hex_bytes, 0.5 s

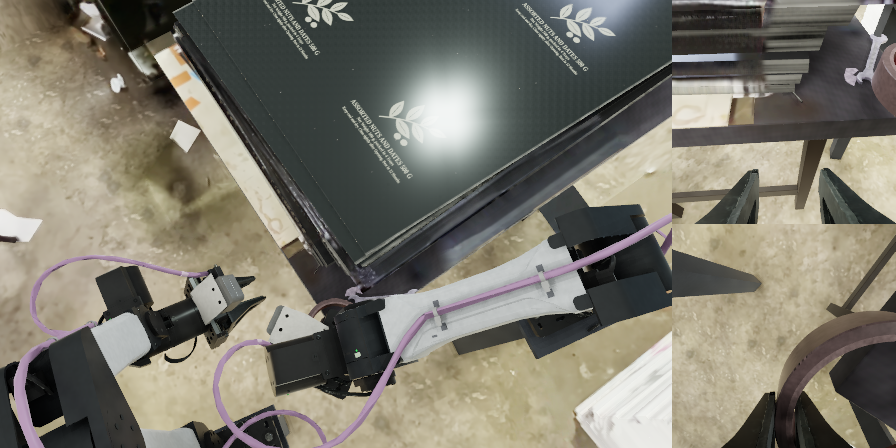R -17 760 43, -22 98 2, 38 7 92, 9. L -132 769 142, 79 40 46, 51 -2 -86, 30. Camera 814, 0 95 31, 100 0 0

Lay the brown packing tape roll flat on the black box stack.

9219D34DF6978B7608FFF800800800800800800AB2
